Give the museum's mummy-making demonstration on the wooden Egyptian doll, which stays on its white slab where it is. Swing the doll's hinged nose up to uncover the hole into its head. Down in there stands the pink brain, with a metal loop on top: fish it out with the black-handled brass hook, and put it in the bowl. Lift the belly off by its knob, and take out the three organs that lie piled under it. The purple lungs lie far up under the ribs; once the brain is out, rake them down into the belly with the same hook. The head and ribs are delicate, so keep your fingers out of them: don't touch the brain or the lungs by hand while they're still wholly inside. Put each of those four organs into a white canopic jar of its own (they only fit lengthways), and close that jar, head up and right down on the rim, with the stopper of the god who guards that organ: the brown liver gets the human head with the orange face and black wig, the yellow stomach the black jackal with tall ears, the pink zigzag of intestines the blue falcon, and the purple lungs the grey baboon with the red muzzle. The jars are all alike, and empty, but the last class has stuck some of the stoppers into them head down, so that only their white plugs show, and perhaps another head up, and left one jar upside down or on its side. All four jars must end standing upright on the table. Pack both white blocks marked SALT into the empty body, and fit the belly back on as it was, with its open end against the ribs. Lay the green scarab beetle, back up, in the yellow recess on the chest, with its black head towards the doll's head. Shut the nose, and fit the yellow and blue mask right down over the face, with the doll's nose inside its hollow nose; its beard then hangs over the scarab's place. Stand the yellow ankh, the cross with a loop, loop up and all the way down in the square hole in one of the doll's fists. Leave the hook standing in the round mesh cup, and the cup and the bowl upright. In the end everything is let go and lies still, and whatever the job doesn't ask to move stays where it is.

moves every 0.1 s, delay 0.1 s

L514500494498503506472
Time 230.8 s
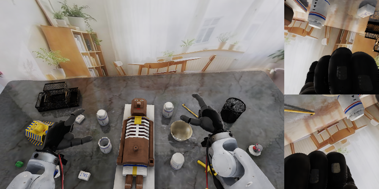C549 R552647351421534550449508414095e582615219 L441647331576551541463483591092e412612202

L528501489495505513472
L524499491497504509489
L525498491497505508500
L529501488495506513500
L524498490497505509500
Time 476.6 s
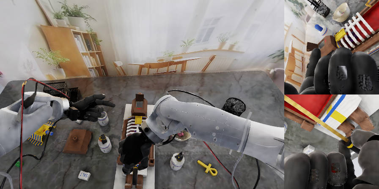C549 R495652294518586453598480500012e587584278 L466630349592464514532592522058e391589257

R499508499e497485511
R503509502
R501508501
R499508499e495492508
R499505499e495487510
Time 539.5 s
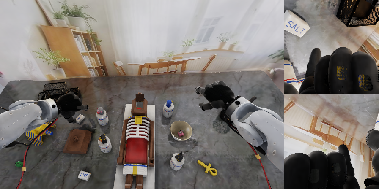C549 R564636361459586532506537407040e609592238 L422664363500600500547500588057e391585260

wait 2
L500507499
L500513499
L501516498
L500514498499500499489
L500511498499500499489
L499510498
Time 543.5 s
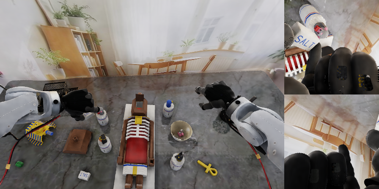C549 R564636362459586532506537407040e609592239 L445641346500600500574500567035e382575254

L529495480500510500490
L531498478500510500490
L521498486500506500490
L521499486500506500490
L526500482500508500490
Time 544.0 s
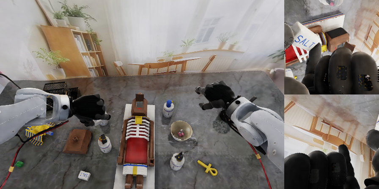C549 R564636362459586532506537407040e609592239 L457638338500600501583500556035e382575254

L533500477499510500490
L521500484499506500490
L521501485500506500490
L525503482500508500490
L532503477500510499490
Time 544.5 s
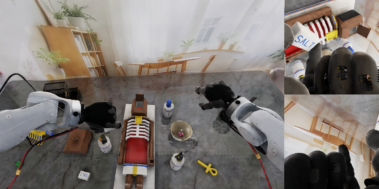C549 R564636362459586532506537407040e609592239 L468639331499600500589500546035e383576256

L520502485500506499490
L518509486499507500490
L521517485500509500490
L525522481499510500490
L522525483499509500490
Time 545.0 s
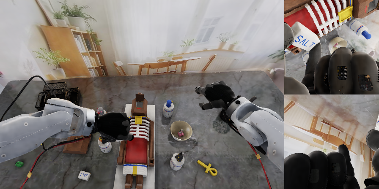C549 R564636362459586532506537407040e609592239 L481643321500600501595500531035e387580259

L521527484499509500490
L519528486499508500490
L513519490499505500490
L509517492499504500490
L509517494500504500490
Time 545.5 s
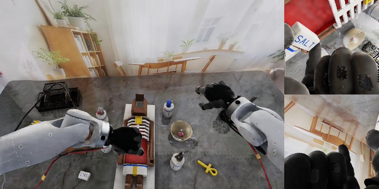C549 R564636362459586532506537407040e609592239 L490655315500600500598500518035e394586263

L509518493499504500490
L507514494499503500490
L504510497
L502509498
L501508499
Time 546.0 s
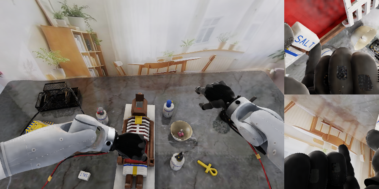C549 R564636362459586532506537407040e609592239 L493661313500600500599500513035e397588265

L500509499
L500508499
L500508499500501500490
L500508499
L500505500
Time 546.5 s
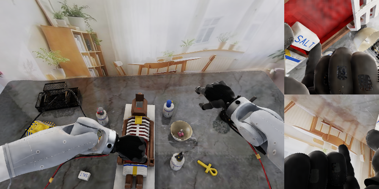C549 R564636362459586532506537407040e609592239 L494665313500600500599500513035e398589265

L500502499
hold
hold
L500501500500500500519
L500501500500500500519
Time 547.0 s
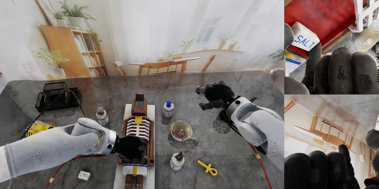C549 R564636362459586532506537407040e609592239 L494666313500600500599500513035e399590265

L500500500500500500514
hold
hold
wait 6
L500491499
L500481500
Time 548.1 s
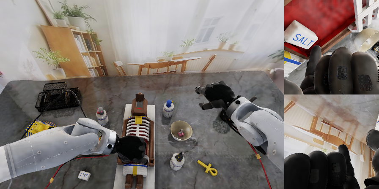C549 R564636362459586532506537407040e609592239 L494666313500600501599500513049e399590265

L497477500501498499496
L494478501502495499500
L485487497501489500500
L479493493500485499500
L474498490500483500500
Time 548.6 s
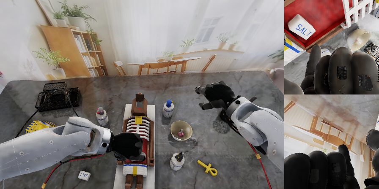C549 R564636362459586532506537407040e609592239 L489658311500600500597500524047e392586260

L473499490500482500500
L473498489500482499500
L472499489500482499500
L472499489500483500500
L473499489500482500500
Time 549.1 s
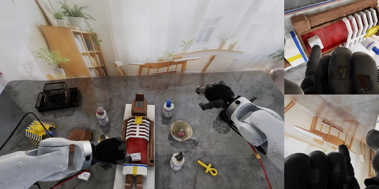C549 R564636362459586532506537407040e609592239 L475657307500600500585500553047e381581246

L473499489500482500500
L473500488500482500500
L472500489500482500500
L473500489500482500500
L473501489500482500500
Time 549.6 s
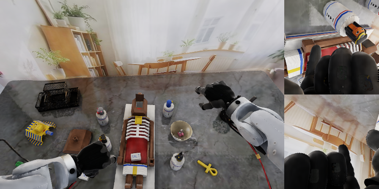C549 R564636362459586532506537407040e609592239 L461657302500600501562499578047e375574236

L474503488499482499500
L478508489499483500500
L483511491499486500500
L488510493499489500500
L490510495500491500500
